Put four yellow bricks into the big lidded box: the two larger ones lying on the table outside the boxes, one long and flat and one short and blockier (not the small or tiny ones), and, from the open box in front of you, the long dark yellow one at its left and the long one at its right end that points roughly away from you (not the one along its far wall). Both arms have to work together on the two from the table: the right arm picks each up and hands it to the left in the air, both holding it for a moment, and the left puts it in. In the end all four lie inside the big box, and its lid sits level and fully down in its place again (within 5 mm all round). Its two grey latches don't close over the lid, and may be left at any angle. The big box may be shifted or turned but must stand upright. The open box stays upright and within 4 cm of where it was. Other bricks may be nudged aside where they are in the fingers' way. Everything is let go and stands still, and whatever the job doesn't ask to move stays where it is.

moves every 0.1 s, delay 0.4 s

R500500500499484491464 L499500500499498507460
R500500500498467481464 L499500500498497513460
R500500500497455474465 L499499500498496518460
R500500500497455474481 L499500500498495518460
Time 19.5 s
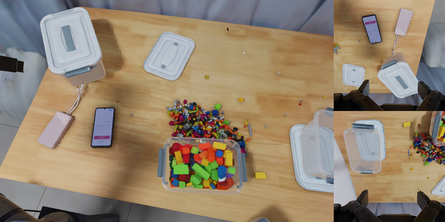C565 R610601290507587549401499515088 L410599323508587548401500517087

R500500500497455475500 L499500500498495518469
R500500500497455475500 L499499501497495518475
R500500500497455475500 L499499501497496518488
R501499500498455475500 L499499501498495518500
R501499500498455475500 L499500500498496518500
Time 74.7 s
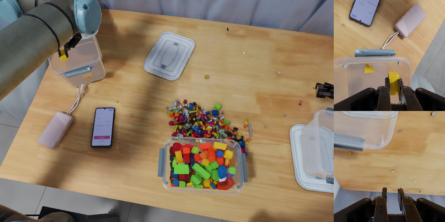C565 R627654343502571571400500503022 L408661377471595493412470464016

L498510500
hold
hold
hold
hold
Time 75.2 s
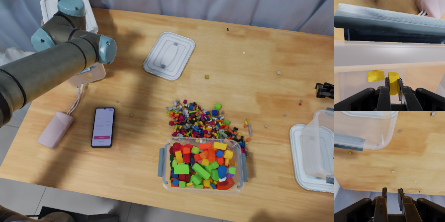C565 R627654343502571571400500503022 L406689381471595493412470464016

L500501500500500500514
L500500500500500500508
L500500500500500500508
hold
L500490498
L501481496
L502462493
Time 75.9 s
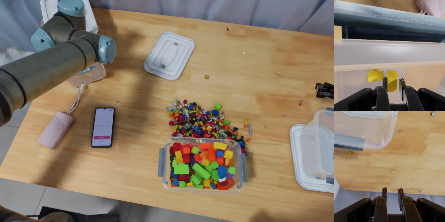C565 R627654343502571571400500503022 L406689381471595492412470464024

L503452491
L503443489
L503443489
L504443489
L504445489
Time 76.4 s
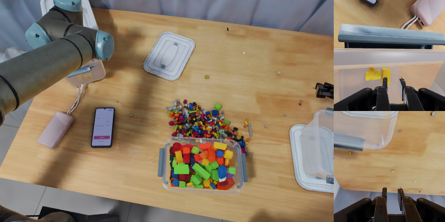C565 R627654343502571571400500503022 L406679378470595492412470464023

L503456491
L503466494
L502483497
L502492499
hold
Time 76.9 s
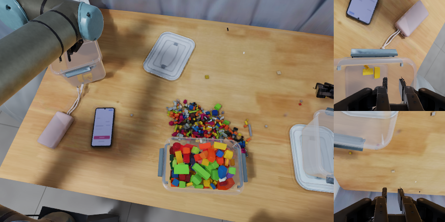C565 R627654343502571571400500503022 L406654373470595492412470464023

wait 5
L506500499
L521501497501501500500
L544504493503501500500
L566506487506502500500
L584508479507503500500
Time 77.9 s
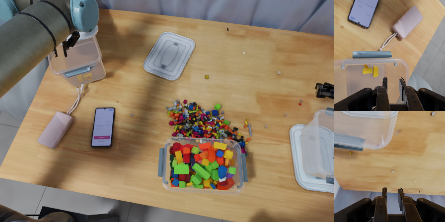C565 R627654343502571571400500503022 L407650373471595492412470464023

L596510469508504499500
L604512458509504498500
L607513446510504497500
L606514435510504496500
L599515426509504495500
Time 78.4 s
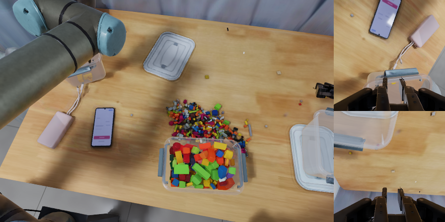C565 R627654343502571571400500503022 L432653366471596500410473465023

L590515420508504494500
L579515416507504493500
L566514416506504493500
L553514420505504493500
L541512429504503493500
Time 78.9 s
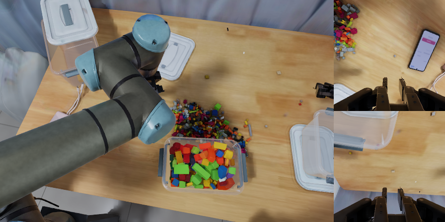C565 R627654343502571571400500503022 L482660334479596516407485468023

L530511440503502494500
L520508455502502495500
L511505472501501498500
L505502489
L501500498
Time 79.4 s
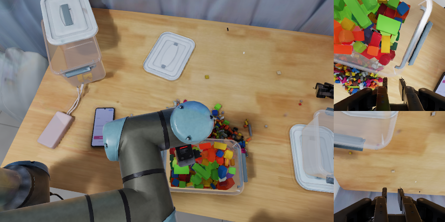C565 R627654343502571571400500503022 L504666301490597524404497472023

hold
hold
hold
L500505501498500500500
L500509502496501499500
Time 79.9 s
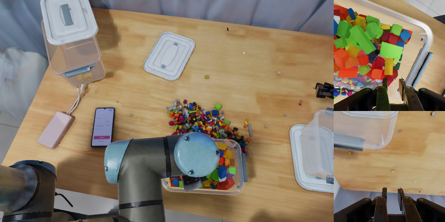C565 R627654343502571571400500503022 L508667291493597525404500473023

L500512502495501499500
L499512502496500499500
L499510502497500500500
L499509502497500500500
L500508501
L500509501497500500500
L500506500
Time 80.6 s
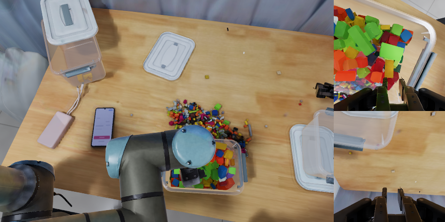C565 R627654343502571571400500503022 L508671292494598520404499474023

L499506501
L500505500
L500507500
L500506500
L500505500
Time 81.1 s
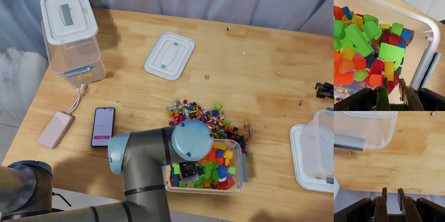C565 R627654343502571571400500503022 L508674292494598516403498474023

L501503501
L502503501
L503502501
L503502501
L502501501
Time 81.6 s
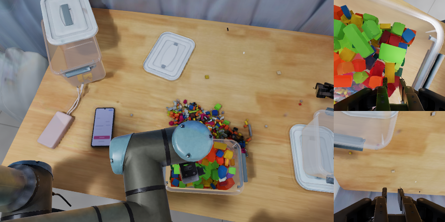C565 R627654343502571571400500503022 L508676292494598516403498474023

L502501501
L502501501
L503501501
L503501501
L503500501
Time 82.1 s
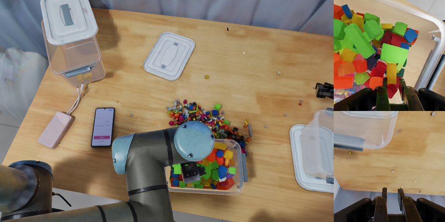C565 R627654343502571571400500503022 L509677292494598516403498474023

L502500501
L502500501
hold
L499501500
L498500500
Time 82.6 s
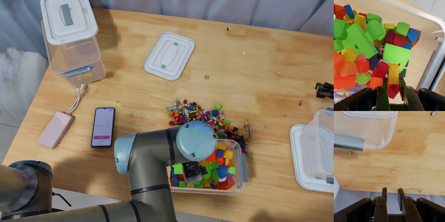C565 R627654343502571571400500503022 L510677293494598516403498474023

L497500500
L497500500
L497501500
hold
hold
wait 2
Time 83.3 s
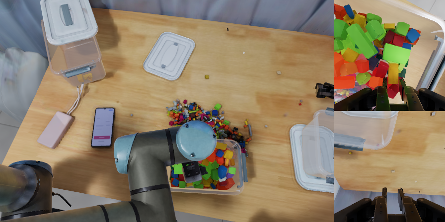C565 R627654343502571571400500503022 L510677293494598516403498474023

L500501500
L500502500501499500500
L500503500502499501500
L500502500
L500503499
L500503499
L500504499
L501503500
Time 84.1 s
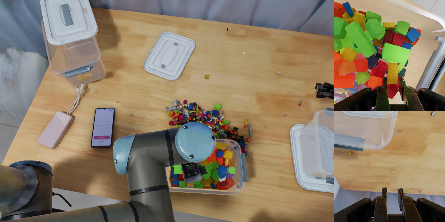C565 R627654343502571571400500503022 L509677293493598518404498473023

L501504500
L501503500
L500502500
hold
hold
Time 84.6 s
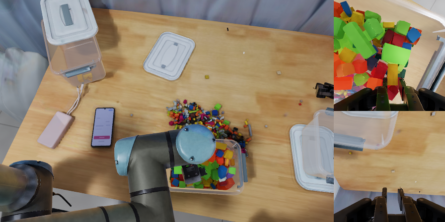C565 R627654343502571571400500503022 L509678293493598518404498473023

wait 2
L500500499500500500476
L500500500500500500476
L500500500500500500477
L500500500500501500481
L500493501500500500481
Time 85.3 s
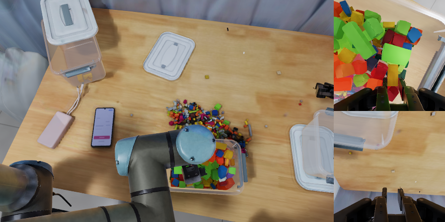C565 R627654343502571571400500503022 L509679293493598518404498473022

L500486502500500500481
L500476502
L500473502
L500464501
L500458501
